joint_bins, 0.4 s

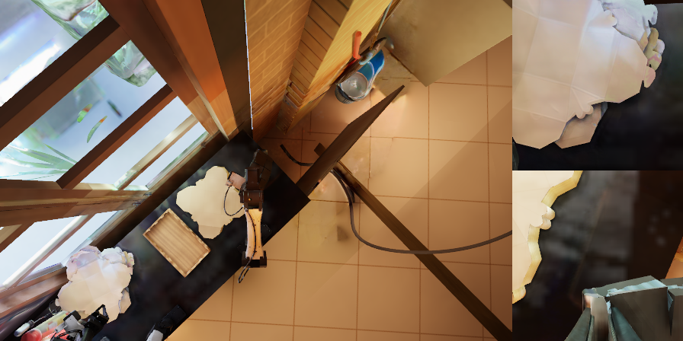R joints -42 86 90 -78 -10 -64, 248 -493 228, 33 -6 -94, 38 -91 19, 9. L joints 12 77 97 -84 7 12, 273 352 293, 44 -2 -90, -2 -100 2, 98. Camera 188 -496 1382, 6 -6 -100, -68 -73 0

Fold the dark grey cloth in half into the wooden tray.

156 113 132 115 126 133 0 128 128 128 128 128 128 255
